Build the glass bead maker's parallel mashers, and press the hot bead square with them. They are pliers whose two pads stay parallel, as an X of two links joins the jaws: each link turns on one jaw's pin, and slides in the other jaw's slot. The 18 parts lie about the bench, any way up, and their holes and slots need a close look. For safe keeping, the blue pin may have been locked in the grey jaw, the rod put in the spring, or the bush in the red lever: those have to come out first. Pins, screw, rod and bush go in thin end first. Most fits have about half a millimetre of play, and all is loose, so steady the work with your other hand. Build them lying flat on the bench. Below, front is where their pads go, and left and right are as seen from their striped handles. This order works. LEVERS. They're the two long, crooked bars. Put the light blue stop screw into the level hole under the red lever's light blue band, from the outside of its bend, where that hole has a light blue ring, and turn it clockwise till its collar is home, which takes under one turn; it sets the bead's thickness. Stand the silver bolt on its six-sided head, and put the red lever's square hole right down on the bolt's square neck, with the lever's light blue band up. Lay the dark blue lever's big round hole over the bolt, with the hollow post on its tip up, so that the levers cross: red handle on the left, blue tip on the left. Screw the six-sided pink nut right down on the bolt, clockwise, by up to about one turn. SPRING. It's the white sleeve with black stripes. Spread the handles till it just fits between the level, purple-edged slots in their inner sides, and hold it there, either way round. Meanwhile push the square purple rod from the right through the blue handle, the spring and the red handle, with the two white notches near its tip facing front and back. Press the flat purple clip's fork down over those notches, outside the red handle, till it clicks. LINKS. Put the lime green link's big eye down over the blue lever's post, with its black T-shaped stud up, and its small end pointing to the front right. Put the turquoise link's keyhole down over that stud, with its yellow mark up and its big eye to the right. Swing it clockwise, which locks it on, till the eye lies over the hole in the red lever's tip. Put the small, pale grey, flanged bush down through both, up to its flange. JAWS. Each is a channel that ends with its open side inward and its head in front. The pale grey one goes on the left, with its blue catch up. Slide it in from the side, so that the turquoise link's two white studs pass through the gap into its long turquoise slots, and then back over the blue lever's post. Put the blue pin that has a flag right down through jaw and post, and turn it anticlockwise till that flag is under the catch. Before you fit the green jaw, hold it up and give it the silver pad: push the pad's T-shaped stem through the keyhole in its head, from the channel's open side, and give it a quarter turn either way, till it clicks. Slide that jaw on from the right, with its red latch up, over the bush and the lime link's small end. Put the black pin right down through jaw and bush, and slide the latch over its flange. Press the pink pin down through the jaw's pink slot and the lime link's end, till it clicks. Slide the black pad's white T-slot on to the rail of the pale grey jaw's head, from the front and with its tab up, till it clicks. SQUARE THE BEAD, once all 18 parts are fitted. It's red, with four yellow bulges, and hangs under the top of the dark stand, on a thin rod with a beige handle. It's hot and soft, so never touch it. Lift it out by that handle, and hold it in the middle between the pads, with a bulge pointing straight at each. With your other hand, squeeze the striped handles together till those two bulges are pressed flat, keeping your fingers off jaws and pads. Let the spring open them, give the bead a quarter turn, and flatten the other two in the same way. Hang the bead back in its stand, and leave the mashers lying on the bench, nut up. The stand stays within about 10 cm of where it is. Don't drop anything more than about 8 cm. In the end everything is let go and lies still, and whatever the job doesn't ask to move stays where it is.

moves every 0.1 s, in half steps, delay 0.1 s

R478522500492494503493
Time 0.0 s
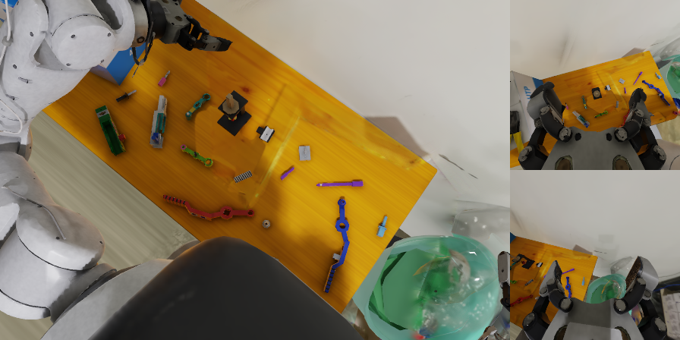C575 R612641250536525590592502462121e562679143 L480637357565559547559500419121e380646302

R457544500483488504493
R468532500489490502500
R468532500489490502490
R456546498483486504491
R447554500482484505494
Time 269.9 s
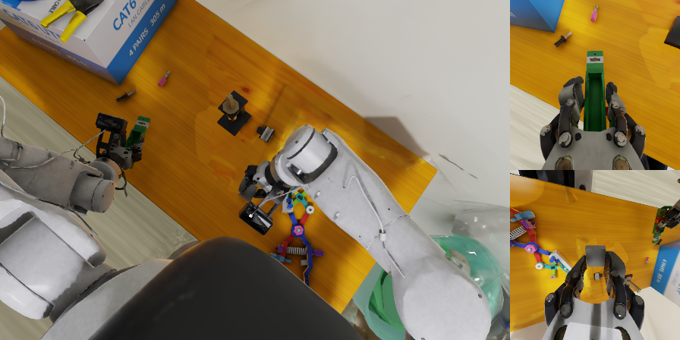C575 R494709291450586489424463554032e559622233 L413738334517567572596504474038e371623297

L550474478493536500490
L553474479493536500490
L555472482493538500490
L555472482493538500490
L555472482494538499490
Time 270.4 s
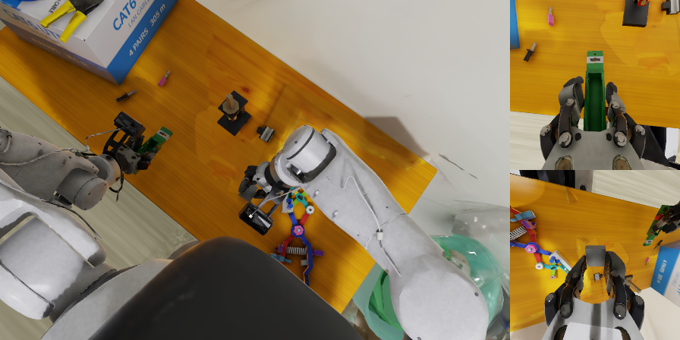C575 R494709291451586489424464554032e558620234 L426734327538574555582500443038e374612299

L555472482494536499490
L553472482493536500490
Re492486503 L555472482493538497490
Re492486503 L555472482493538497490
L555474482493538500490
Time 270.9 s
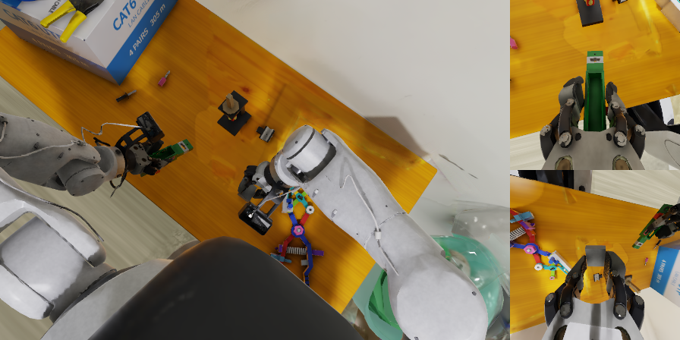C575 R494709291450586489424464554032e558619234 L439728319553578532558493419038e378604300

L558472483494538499490
L558472483493538497490
L557472481493538497490
L557474484494536499490e513494508
L557474484494536499490e508502509
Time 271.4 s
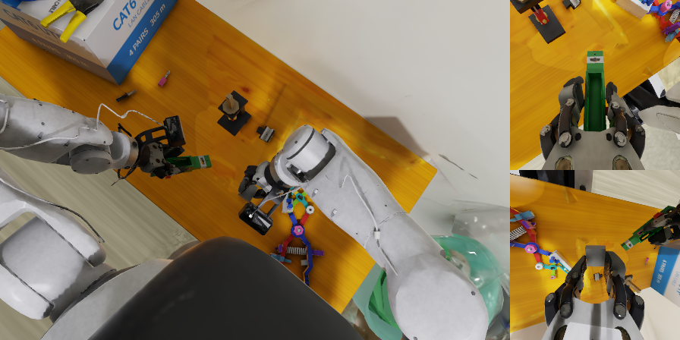C575 R494709291451586489424464554032e557618234 L451723312559581505528485405038e381600301

L555474482493538497490
L558472483492538496490
L558474483493536497490
L561474483493536497490
L561472483492536496490
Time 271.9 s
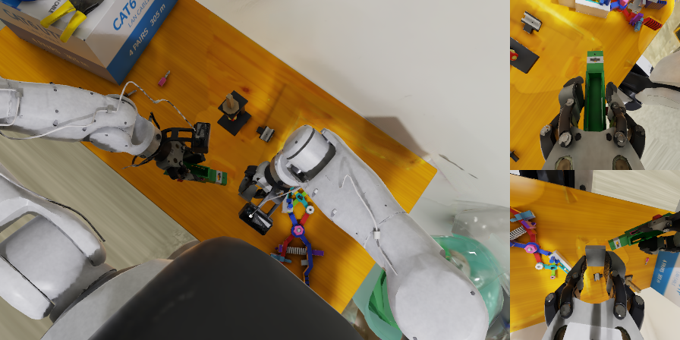C575 R494709291451586489424464554032e557618234 L463718304554581477495475403038e381606303

L541480497498520494490
L535482498498516494490
L533484488494522499490
L534486487494522499490
L520494494497514499490
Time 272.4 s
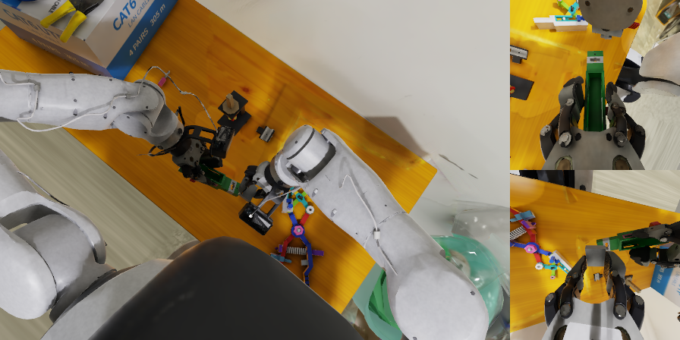C575 R494709291451586489424464554032e557618234 L473714300549578461474470408038e383613307

L517494496499510498490
Re494492502 L521492496499512498490
Re494490502 L521490496499512498490
L518490498499510498490
L518492498499508498490
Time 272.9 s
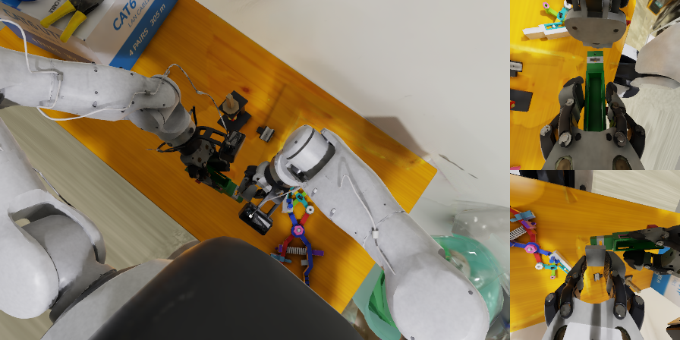C575 R494709291451586489424464554032e556617235 L476713298544577454465467412038e393609313

L518492498499508498490
L517492496499508498490
L516492499499506498490
L513492501
L509494503
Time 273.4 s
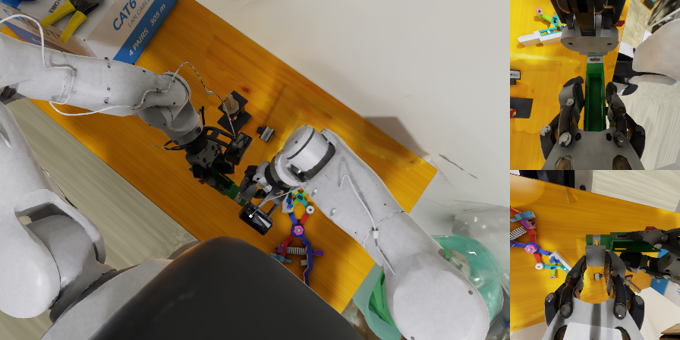C575 R494709291451586489424464554032e556617235 L479712297540576450460466415038e398607315

L507496503
L507496503
L507496503
L504496502
hold
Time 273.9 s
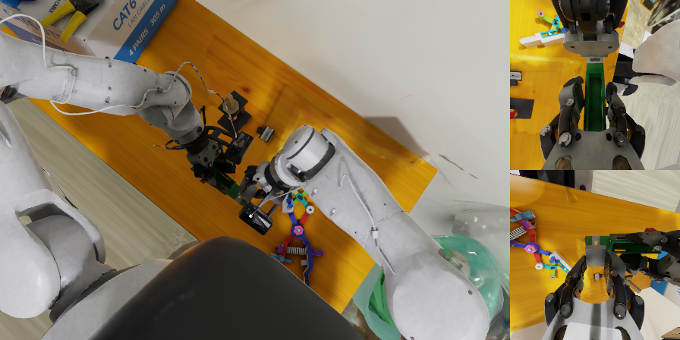C575 R494709291451586489424464554032e556617235 L479711297541576450459466415038e398607315

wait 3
R496506498
R491514497498498501490
R489516495
R493512497
R497510499
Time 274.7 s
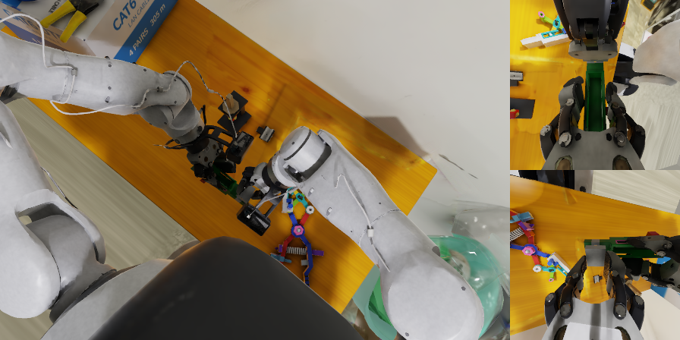C575 R493711291450586488424464554032e555618236 L480711297541576450459466415038e398607315

R496510501
R494510499
R493512497
R493510497
R493510497
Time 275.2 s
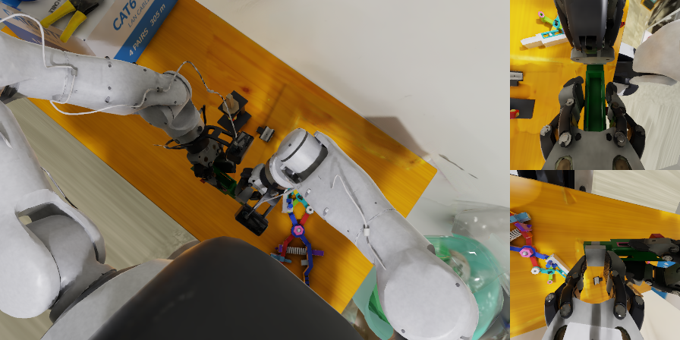C575 R491714291451586488424464554032e555620236 L479711297541576450459466415038e398607315

R493512497
R493512497e503518501
R497506499e504514499
hold
hold
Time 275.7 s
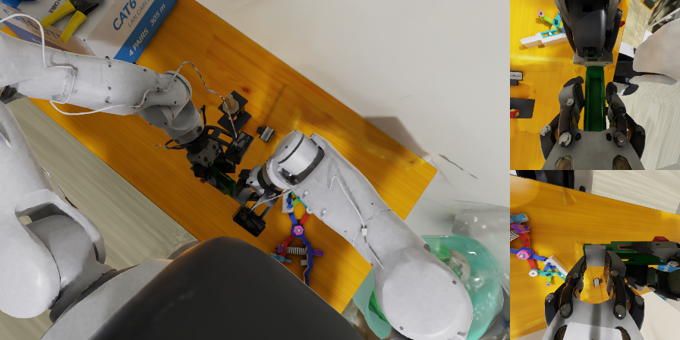C575 R490716291451586488424464554032e555622236 L479711297541576450459466415038e398607315

hold
R500500500516472506490
R500500500533444509490
R499500498537436509490
R497500499539436508490
R497500499539436508490
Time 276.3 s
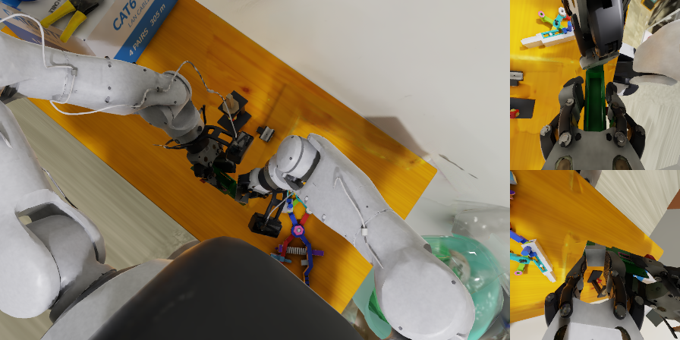C575 R490716291450586488414451511032e555621236 L479711297541576450459466415038e398607315

R499500498538434506490
R499498498538434506490e506506498
R497500499539436508490e509510496
R497500499530452509490
R497498499522466504490
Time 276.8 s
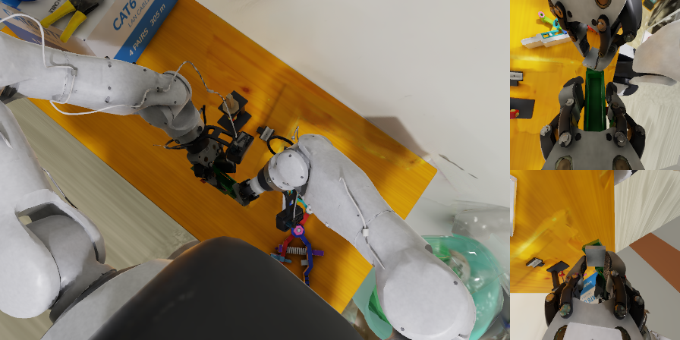C575 R490716291451586489431454445032e555622236 L480711297541576450459466415038e398607315

R497498499519468504490
R497498499519466504490
R498500501519468504490
R498500501519468504490
R497498499511482502490
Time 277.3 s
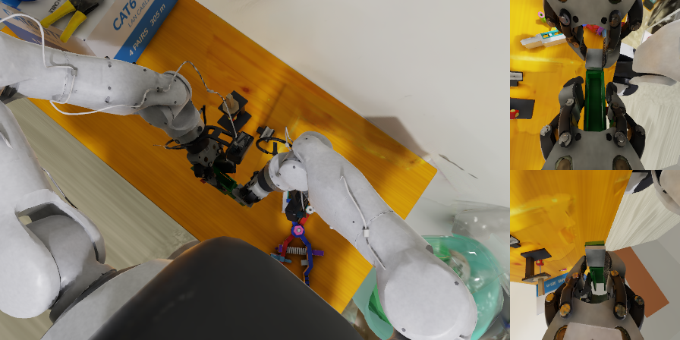C575 R490715290451587490454465418032e555621236 L480711297541576450459466415038e398607315

hold
hold
hold
R497498499500500500514
R498498501500500500505
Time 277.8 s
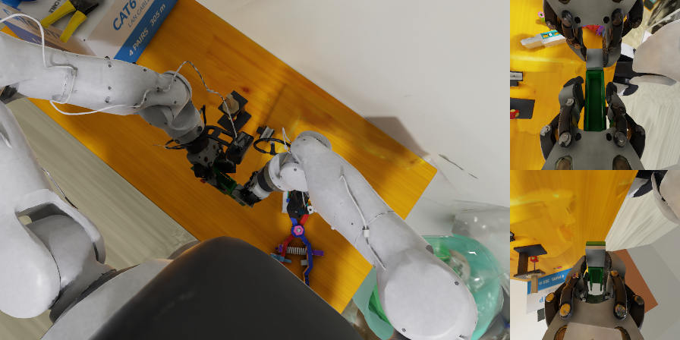C575 R490715290451587491458467415033e555621236 L480711297541576450459466415038e398607315

hold
hold
hold
hold
hold
R502498499500500500512
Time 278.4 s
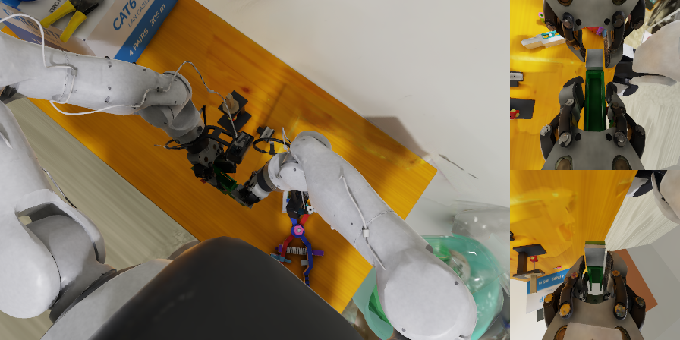C575 R489715290451587491458467415037e555621236 L480711297541576450459466415038e399607315

R503496501500500500512
R517472501502500496508 L517484496489492505490
R532450500504502492500 L533468492479484512490
R541434497512504482500 L540462492477484516490
R543432488520506472500 L539462490475484517490
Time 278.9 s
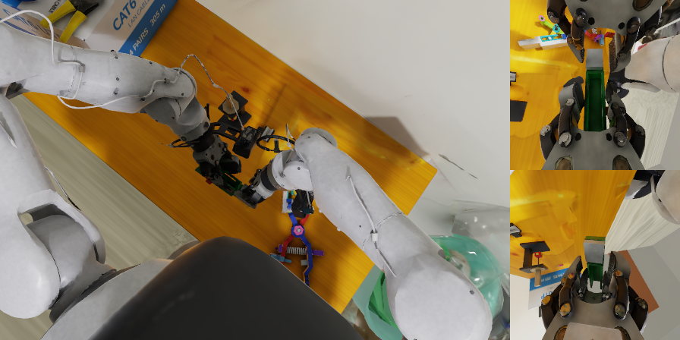C575 R493709290455589493456471415048e557615233 L484706296542572445468455417038e404604316

R541430482522504468500 L539462490475482517490
R538430482520504469500 L540462492475482517490
R541428482519504468500 L540460492474482515490e537486502
R541428482521506467500e478408450 L540462492477482516490e526494502
R539428483521506467500e472412447 L542460491476482514490
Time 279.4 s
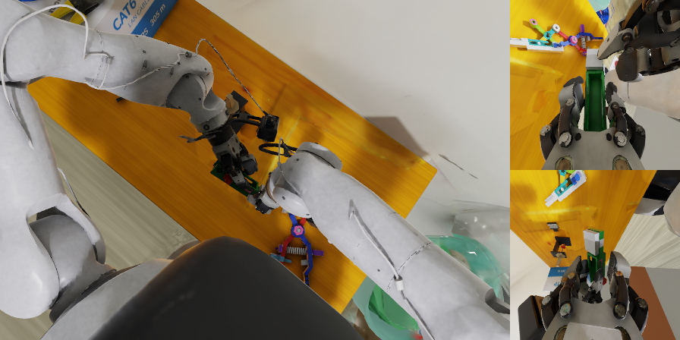C575 R504692286482598512447500415048e558593222 L495695293542564436491432427038e416598317

R541430482521504467500 L543460488474482515490
R540432485520504469500 L541462489474482515490
R536436485519504471500 L543460488474482515490e514504503
R521462491510502483500 L532470493482488512490e503510505
R506488498 L521480496489494505490
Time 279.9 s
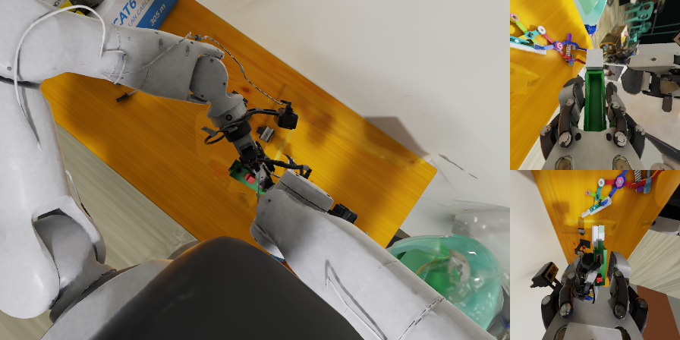C575 R513676283508596528447528420048e552576211 L506685290546554429513417445038e422596317

L515488497492494503490
Re488490496 L509492496495496503490
Re487488494 L509492496495496503490
L509490496494496502490
L509490496494496502490
